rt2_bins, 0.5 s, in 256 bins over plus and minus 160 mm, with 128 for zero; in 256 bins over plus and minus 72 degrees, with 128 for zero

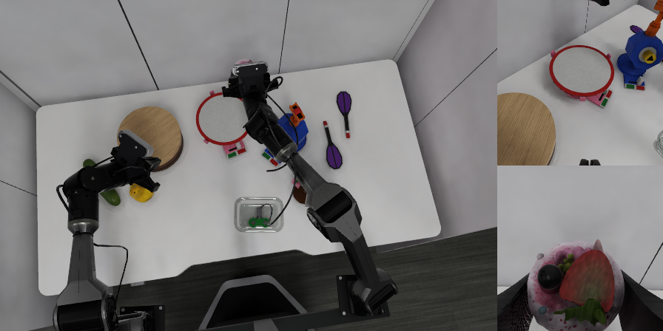R 608 -59 237, 88 8 -46, 6 -100 -5, 58. L 381 194 257, 38 -53 -76, -76 -65 7, 0. Camera 65 2 1257, 27 -3 -96, -13 -99 0

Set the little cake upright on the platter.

0 122 154 91 126 128 130 120 128 128 128 128 128 128 255
